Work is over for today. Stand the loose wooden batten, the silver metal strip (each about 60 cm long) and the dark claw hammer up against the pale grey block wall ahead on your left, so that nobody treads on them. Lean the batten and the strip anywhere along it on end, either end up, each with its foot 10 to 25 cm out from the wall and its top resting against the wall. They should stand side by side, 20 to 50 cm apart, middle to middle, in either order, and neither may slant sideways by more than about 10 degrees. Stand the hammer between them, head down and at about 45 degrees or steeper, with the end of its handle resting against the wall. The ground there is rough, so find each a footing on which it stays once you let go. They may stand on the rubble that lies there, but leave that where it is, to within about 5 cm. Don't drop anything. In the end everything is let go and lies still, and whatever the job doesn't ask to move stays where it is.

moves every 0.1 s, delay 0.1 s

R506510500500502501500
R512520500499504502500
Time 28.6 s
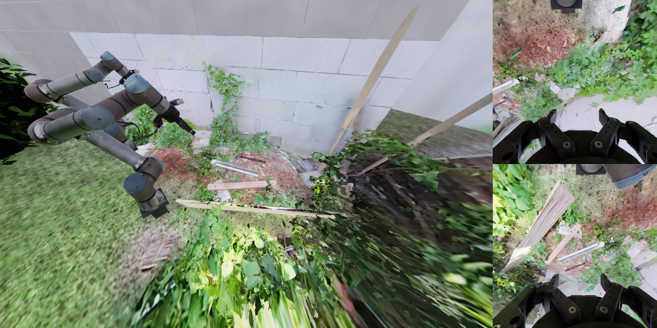C546 R423613423539587530435503576087 L279618587536588530435501576087

R525539500498507505500
R535555500497510507500
R546572500496513509500
R553584500496515510500
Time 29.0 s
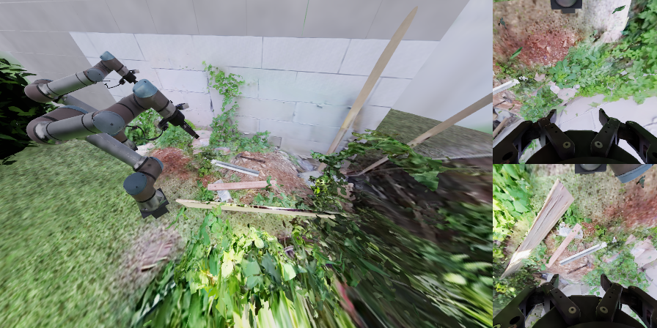C546 R429623423537589527439501580087 L279618587536588530435501576087

R558593500496517511500
R560598500496518511500
R562601500496519512500
R562602500497519512500
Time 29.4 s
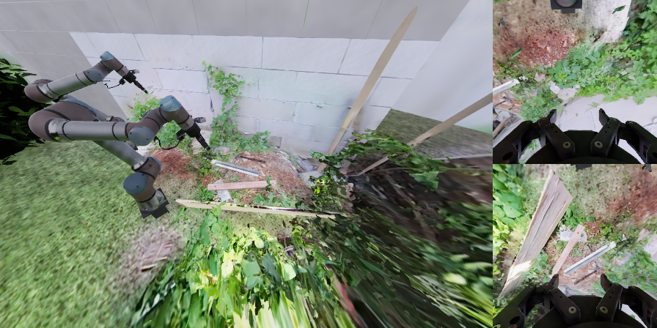C546 R444645423531593519451499587087 L279618587536588530435501576087

R562603500497519513500
R562603500498519513500
R562603500498519513500
R563602500499519513500
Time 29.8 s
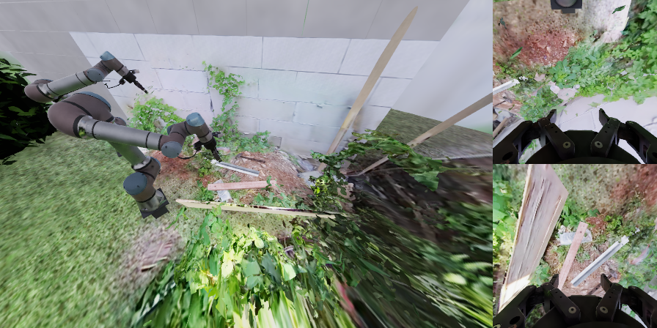C546 R459670423523596512466496594087 L279618587536588530435501576087

R564602500499518512500
R564602500500518512500
R560596500500517512500
R556590500501516511500
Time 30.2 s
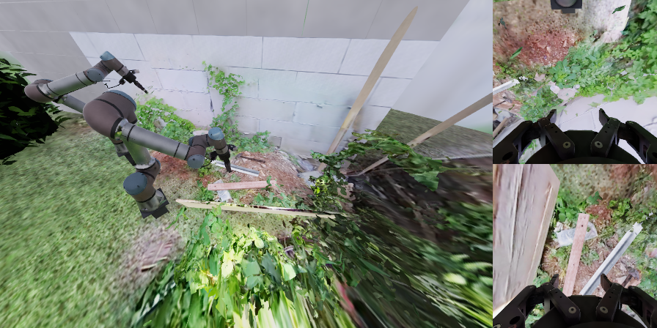C546 R474694423515599509481494598087 L279618587536588530435501576087

R548577500501514510500
R541566500501512508500
R531551500501510506500
R524539500501507504500
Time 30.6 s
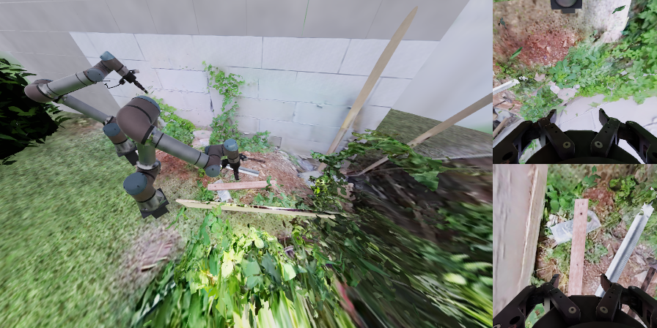C546 R485712423508599509493492599087 L279618587536588530435501576087

R516525500500505503500
R510515500500503502500
R506508500
R503504500
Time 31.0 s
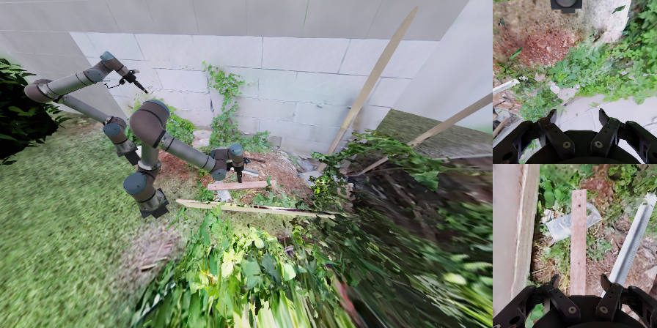C546 R489717423506599509497492600087 L279618587536588530435501576087

R502502500
hold
hold
hold
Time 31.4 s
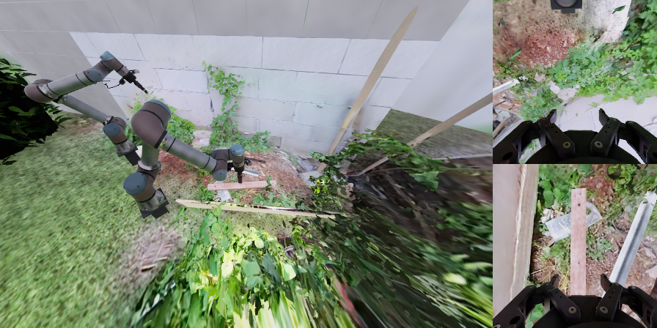C546 R489718423505600508498492600087 L279618587536588530435501576087

hold
R501511500502500500500
R501521500504500499500
R502541502508500499500
R502559503511499499500
R502566505510499499500
R503568507508499500500
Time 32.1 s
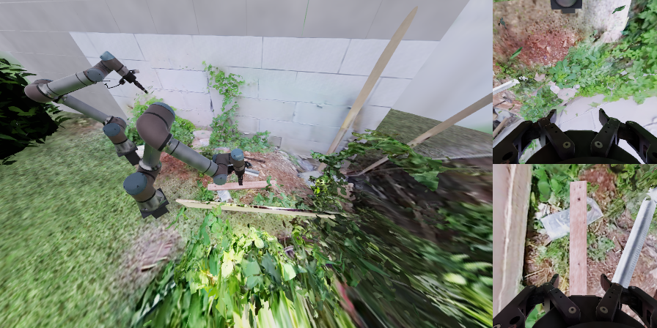C546 R490728423506599515497485599087 L279618587536588530435501576087

R502558507505500500500
R502549507
R501536506
R501526505
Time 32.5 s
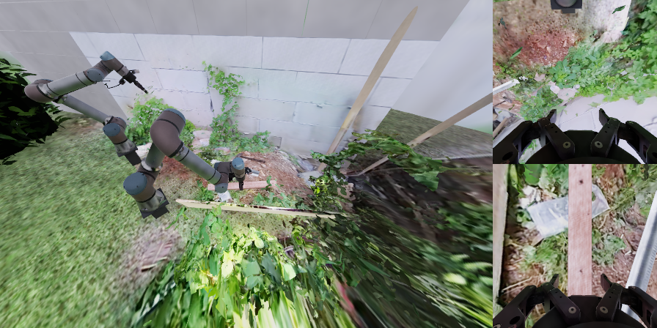C546 R490742425506598519497481598087 L279618587536588530435501576087

R501516504
R500509503
R500505502
R500502501
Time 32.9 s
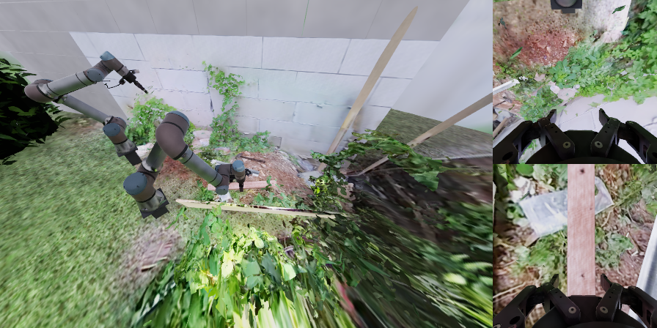C546 R491746426506598519498481598087 L279618587536588530435501576087

hold
hold
hold
R500500501500500500460
R500500500500500500460
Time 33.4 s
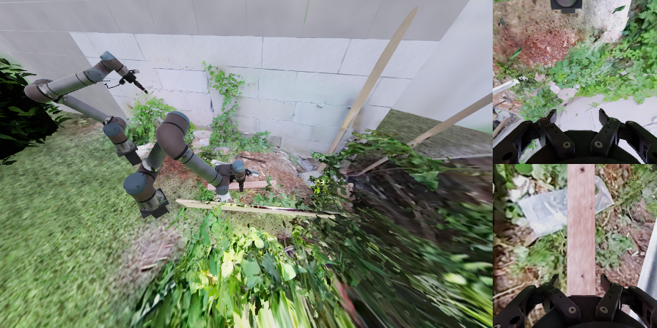C546 R491746426506598519498481598087 L279618587536588530435501576087

R500501500500500500460
hold
R500501500500500500460
R500501500500500500460
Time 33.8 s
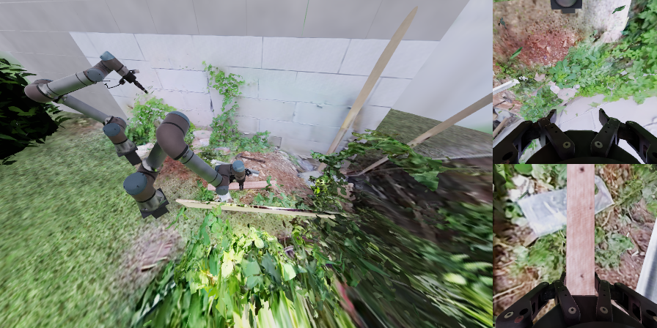C546 R491746426506598519498481598057 L279618587536588530435501576087

R500501500500500500460
R500501500500500500460
R500496500500500500460
R500492500
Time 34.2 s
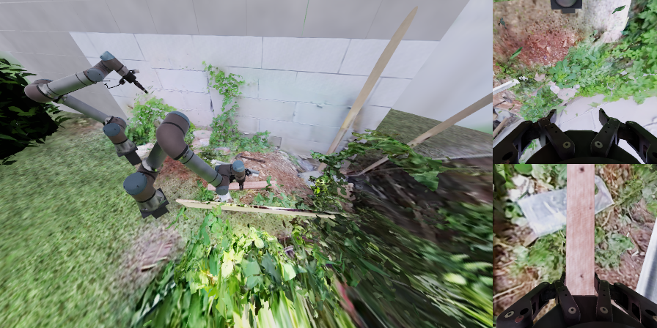C546 R491746426506598519497481598057 L279618587536588530435501576087

R500480500
R500469500
R501453500
R500442500
R501437500
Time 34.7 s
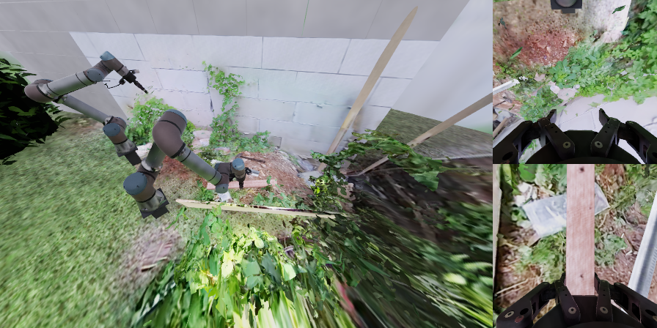C546 R490739426505598519498481598057 L279618587536588530435501576087

R501435500
R501443500
R500452500
R500466500
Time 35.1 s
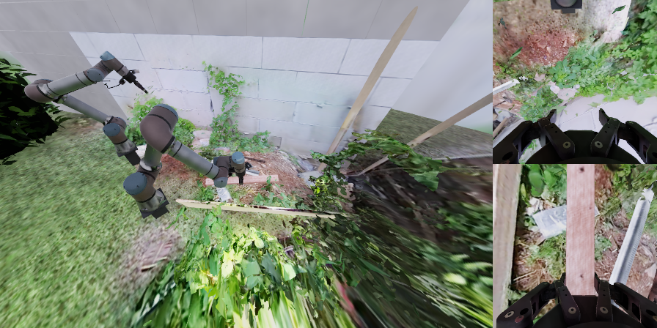C546 R491725426506598519498481598057 L279618587536588530435501576087

R500478500
R501487500
R501492500
R501495500
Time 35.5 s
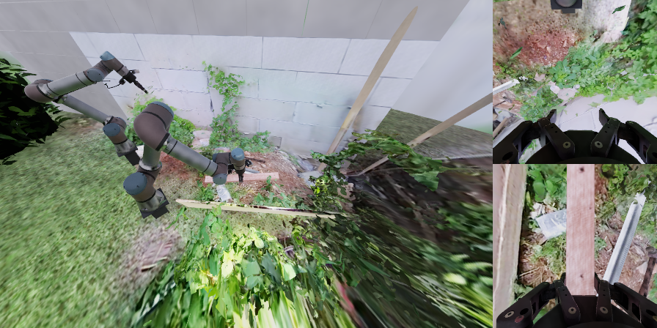C546 R490720426506598519498481598057 L279618587536588530435501576087

R501496500
R501497500
R501497500
R500498500
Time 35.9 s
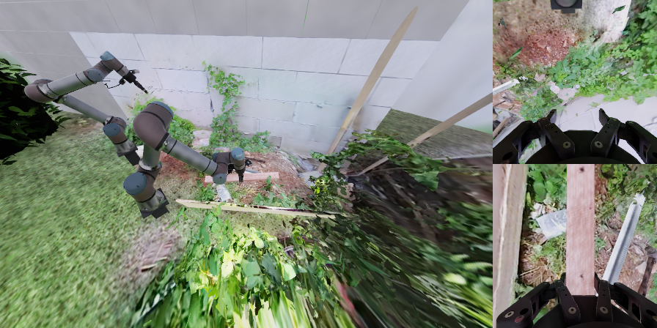C546 R491719426506598519498481598057 L279618587536588530435501576087

hold
hold
hold
hold
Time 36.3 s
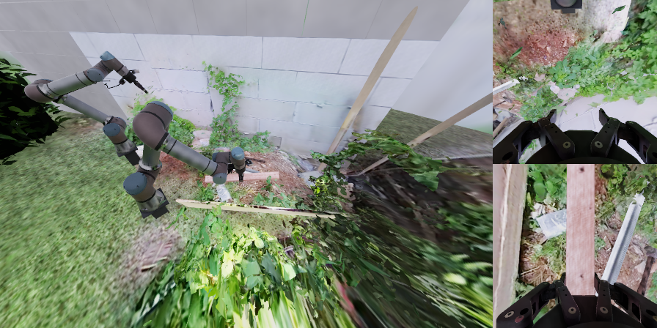C546 R491719426506598519497481598057 L279618587536588530435501576087

hold
R496495509500498498490
R492488517500496497490
R486475534500493493490
R480464548500491490490
R474453562500488487490
R469445573500487485490
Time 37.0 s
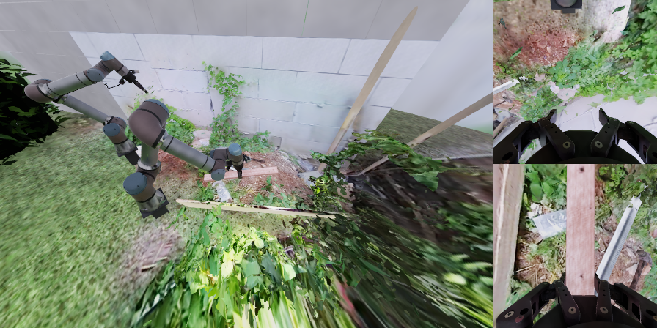C546 R487712434511597520490481598057 L279618587536588530435501576087

R465440581501485483490
R463437586501485483490
R461438589502484482490
R460439591503483482490
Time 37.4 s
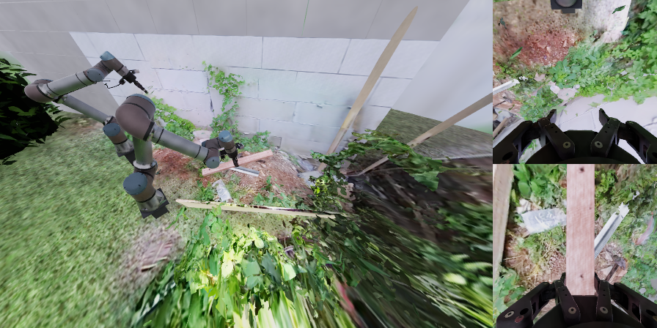C546 R479698454521595522476483596057 L279618587536588530435501576087

R459441593504483481490
R459443594504483481490
R458446596505483481490
R457448597506482481490
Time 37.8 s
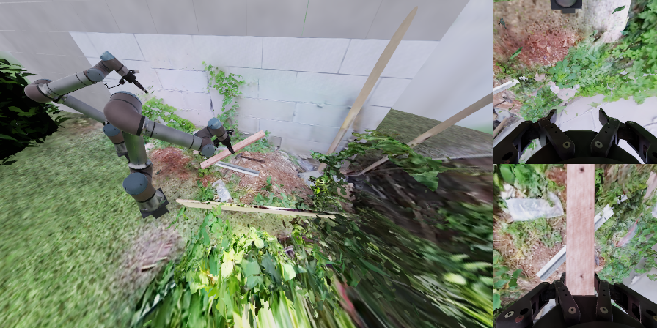C546 R469684477532590529460485590057 L279618587536588530435501576087

R457452600507482481490
R456456602508482481490
R455462604509482481490
R455468605510481481490
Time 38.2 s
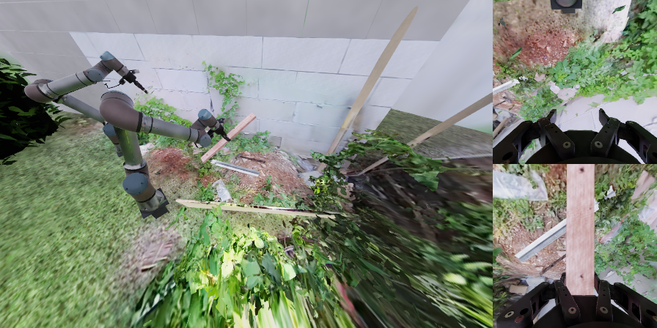C546 R459673501541582539445488582057 L279618587536588530435501576087

R454475606511481481490
R453479607511481482490
R453486608512481482490
R452492608513481483490
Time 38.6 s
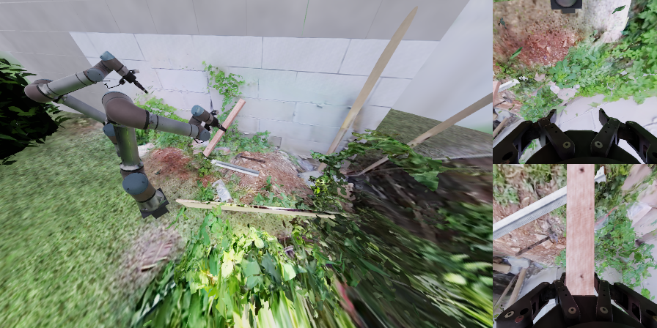C546 R448667526545572553431491572057 L279618587536588530435501576087

R452500609514480483490
R452505609515480484490
R451511608516480485490
R451515608516480485490
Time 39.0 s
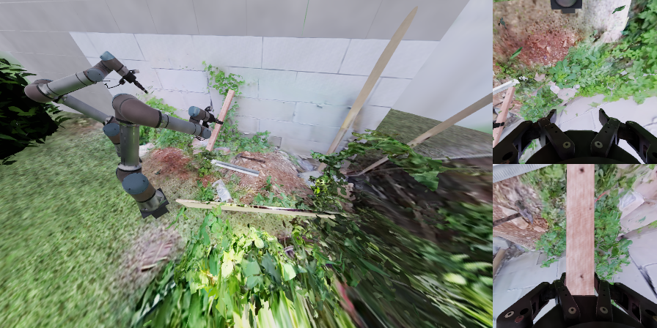C546 R437667552544558568419494558057 L279618587536588530435501576087

R451520607517481486490
R451524606517481487490
R452529605517481488490
R453534604517481489490
